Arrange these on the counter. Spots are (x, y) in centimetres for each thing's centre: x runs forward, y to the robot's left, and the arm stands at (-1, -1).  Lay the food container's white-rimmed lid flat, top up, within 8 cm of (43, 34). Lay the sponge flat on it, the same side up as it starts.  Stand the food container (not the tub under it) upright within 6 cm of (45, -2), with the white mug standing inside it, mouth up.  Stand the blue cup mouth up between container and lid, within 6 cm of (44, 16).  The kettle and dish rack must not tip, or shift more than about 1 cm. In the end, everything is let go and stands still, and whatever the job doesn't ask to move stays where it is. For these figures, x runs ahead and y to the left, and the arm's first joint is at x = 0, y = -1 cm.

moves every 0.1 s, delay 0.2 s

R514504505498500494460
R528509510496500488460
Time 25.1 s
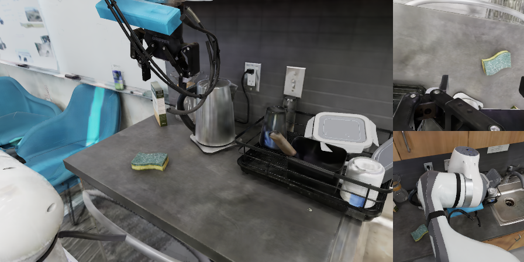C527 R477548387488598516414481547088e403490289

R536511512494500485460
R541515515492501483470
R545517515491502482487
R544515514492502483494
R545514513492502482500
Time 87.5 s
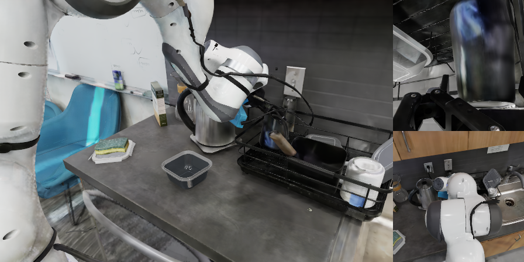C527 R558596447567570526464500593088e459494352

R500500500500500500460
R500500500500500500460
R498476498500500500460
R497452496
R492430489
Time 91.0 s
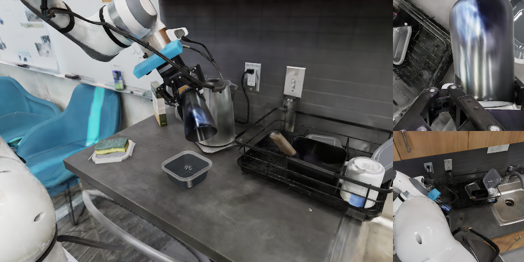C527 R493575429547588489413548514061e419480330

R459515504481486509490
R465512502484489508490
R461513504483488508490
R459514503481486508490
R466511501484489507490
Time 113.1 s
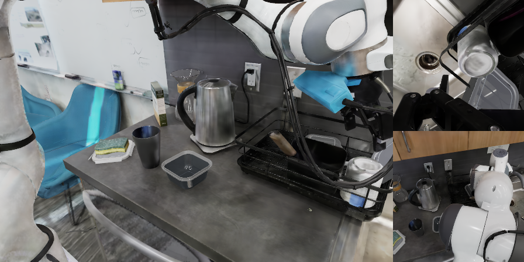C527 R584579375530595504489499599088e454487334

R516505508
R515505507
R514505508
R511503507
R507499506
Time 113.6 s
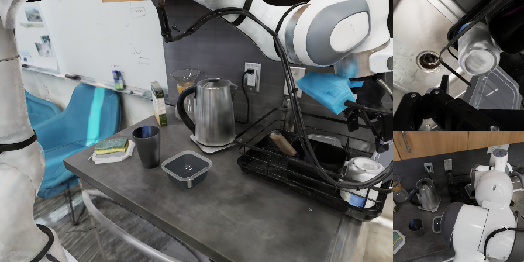C527 R586580375530595503490500600088e457488335

R503496503
R500495500
R498496498
R497498497
R496499497
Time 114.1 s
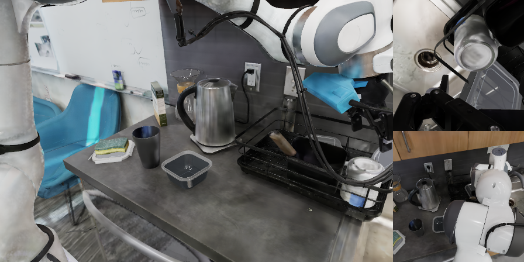C527 R589581378530595503491500600088e460490336

R496499498
R496499499
R496499499
R496499499
R496499499
R496499498
R496499498
R496499499
R497500499
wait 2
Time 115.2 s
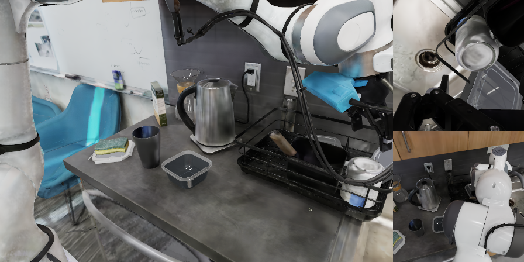C527 R589580377530595502491500600088e459490336

hold
hold
hold
R503515500500497501500
R504528500500495502500
R506537500500493503500
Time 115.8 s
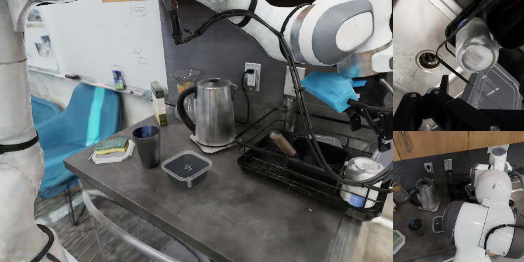C527 R588580377530595502491501600088e459490336

R510537502501494502500
R513535503502496501500
R514530504503497501500
R513526505503498500500
R512522505503499500500
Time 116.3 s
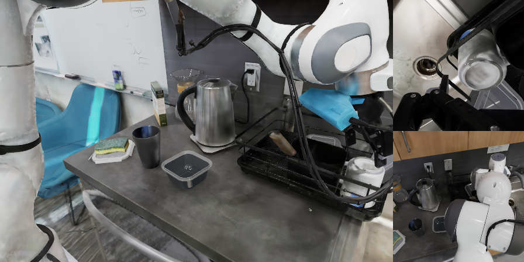C527 R587590376527596501485503599088e462491337

R512518506503499500500
R511517505503499500500
R511516505
R511516505
R511516504
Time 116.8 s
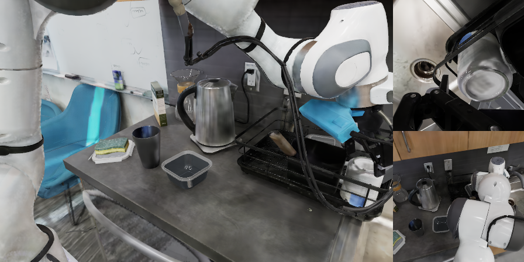C527 R588596376527596502484503599088e465493338

R510514504
R510511504
R510508504
R509507503
R509507503
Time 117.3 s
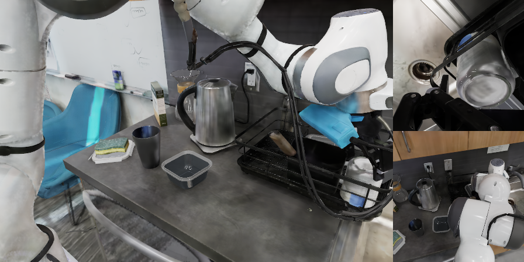C527 R589598376527596502484502599088e466494338

R509507503
R509506504
R507505505
R506502505
R504499505
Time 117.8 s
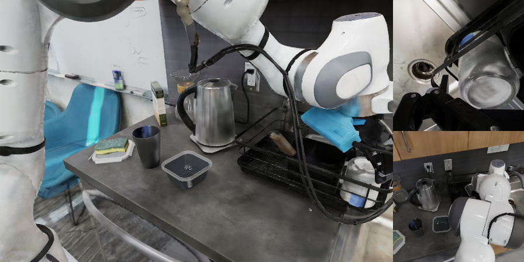C527 R590600376527596503484502599088e467495338

R502498504
R500498502
hold
R498500499
R498500498
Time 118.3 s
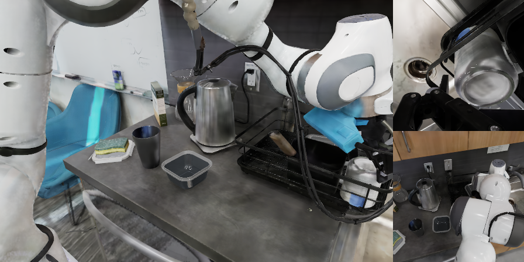C527 R592600377528596505484500599088e468496338

R498500499
R498500499
R498500499
R498500499
hold
R499499500500500500460
R499499500500500500460
R499499500500500500460
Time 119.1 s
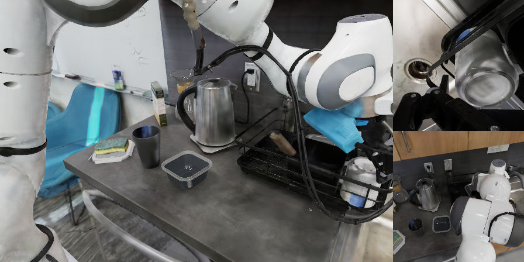C527 R591600377527596504484500599088e468496338

R498497499500500500460
R498497499500500500460
R498497499500500500460
R498497499
R498497499
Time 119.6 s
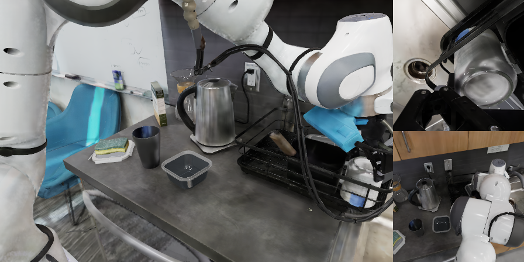C527 R591600377527596505484500599074e468496338

R498497499
R498497499
R498497499
R498497499
R498497499
R499497499
R499497499
R499497499
R500497500
R500498500
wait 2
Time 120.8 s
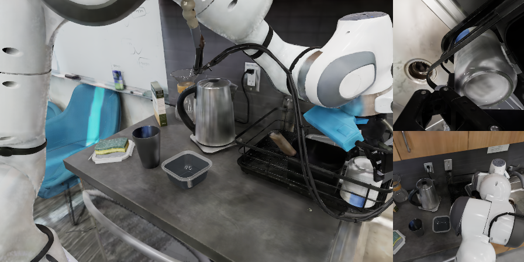C527 R591600377526596504484500599074e468496338

hold
R501477500
R504453499
R504431499
R505418500
R498419493500502502490
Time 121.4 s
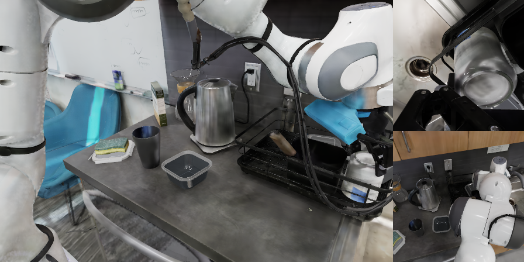C527 R591593377527596505484500599074e466494337

R491425486500503504490
R482452479500507510490
R477474474501511516490
R475494473501514520490
R477504473501516521490
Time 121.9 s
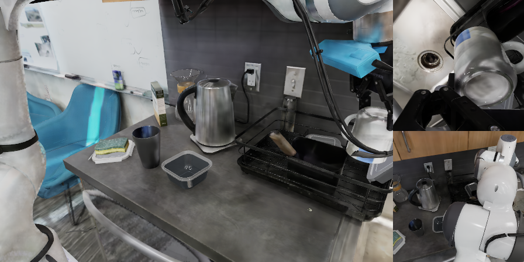C527 R585565373520598504487499599074e457489334

R479509477501517521490
R480512482500518521490
R483515488500518521490
R485518492500519522490
R486521495499519522490
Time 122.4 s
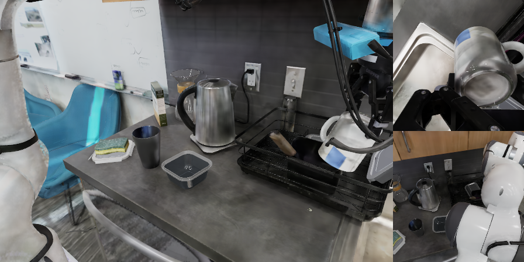C527 R570564363492600505504495600074e458488332

R487522497499519523490
R487523499499519523490
R486524501499519523490
R486525502498519523490
R485525502498518523490
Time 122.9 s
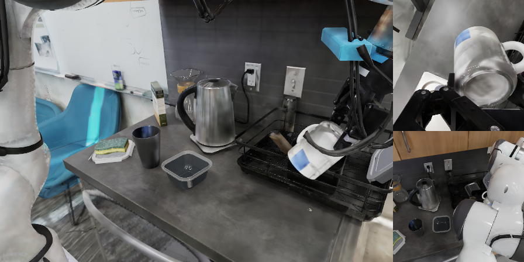C527 R558570362465593512524497597074e464492332

R484525503497518523490
R484526504497518524490
R483526504497519524490
R482526503497518525490
R481527503497518525490
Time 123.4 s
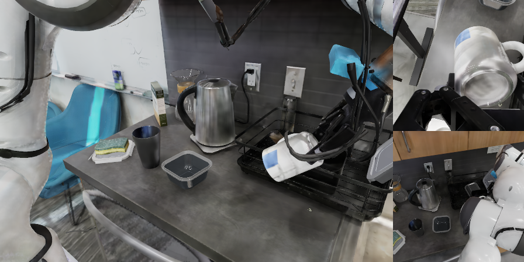C527 R547577364443579522541504591074e471497331

R479527502497518525490
R477529503496518525490
R475529503496518526490
R474531503496518527490
R474532502497517527490
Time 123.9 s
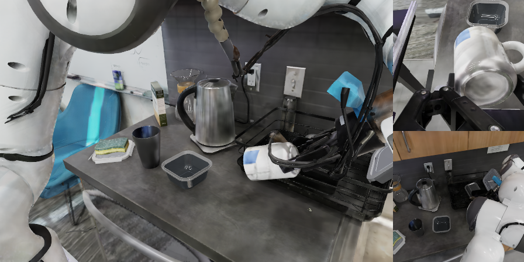C527 R538584367428560536555516582074e477502330

R475537502497517527490
R476541501497517528490
R483547500496515525490
R489552499496512522490e528534501
R495553499496510519490e528537503
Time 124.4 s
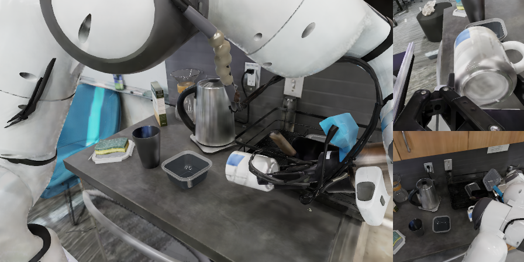C527 R528594369423537552562532571074e482506327

R499544499495507515490
R500539499495504511490
R501534500494502508490
R503531500494501505490
R505529499494501504490
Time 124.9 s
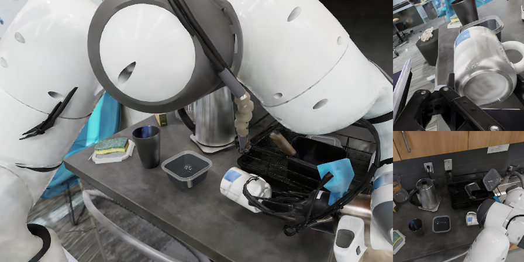C527 R525607369423523560564540566074e489515326

R505528499494500504490
R504526498495500504490
R504526498495500504490
R503526498495500504490
R503526498495500504490
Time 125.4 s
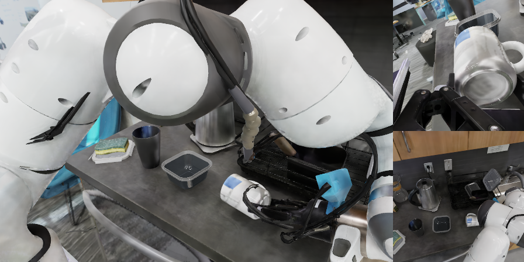C527 R525612369424522560564542565074e491518327

R503525498495500503490
R503522499495500503490
R503519499496500503490
R503517498496500503490
R502516498496499503490
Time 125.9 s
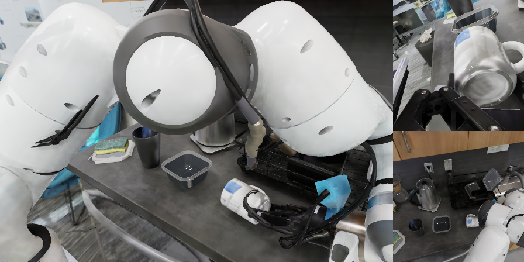C527 R525616369424522561564543564074e492520327

R502516498496499503490
R502516498496499503490
R501514498496499503490
R501511498496500503490
R501505499497500502490
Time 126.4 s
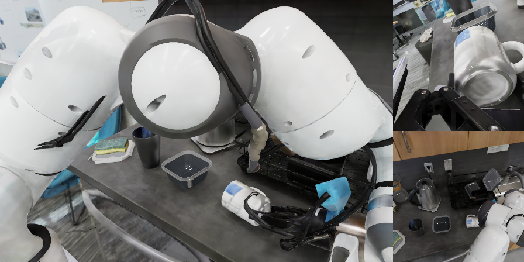C527 R526618369424522561563544564074e493522327

hold
R500496499
R499495499
R498495499
R497496499
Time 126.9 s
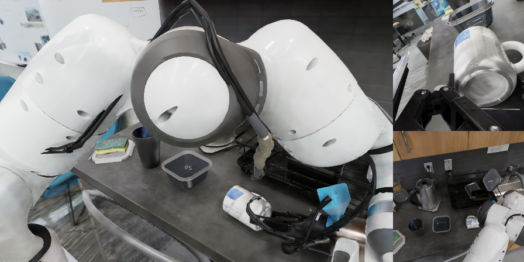C527 R526622369423523560562547562074e494524328

R497496499
R498496499500500500515
R498496499500500500515
R498497500500500500515
R499498500500500499510
hold
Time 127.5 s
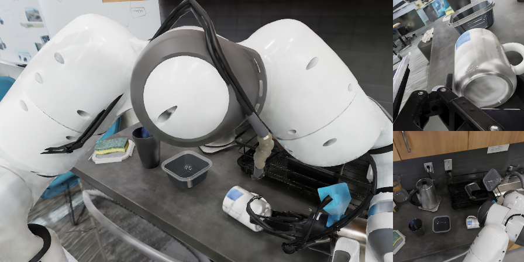C527 R526620369423522560562547563083e494524328

R498504499
R504495500495499493500
R510486501491498486500
R508482502488497480500
R502481502485495476500
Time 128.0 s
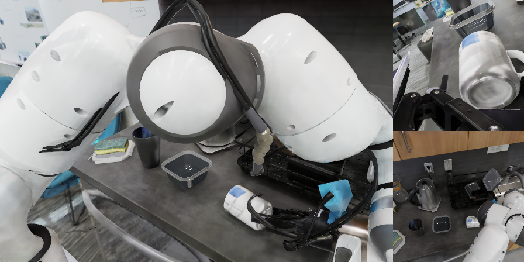C527 R527619369423524560563546562088e493522328

R494485502484495475500
R489490502484495476500
R485495500484495476500
R485497499484495476500
R485498498484495476500
